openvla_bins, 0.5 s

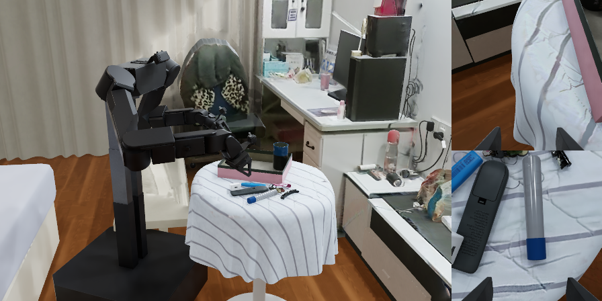R 71 79 1688, 44 71 55, 53 28 -80, 48. L 15 -77 2238, 82 57 -9, -33 33 -89, 35. Camera 788, 0 -94 -34

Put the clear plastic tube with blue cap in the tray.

135 141 139 128 128 128 121 128 128 128 128 128 128 89
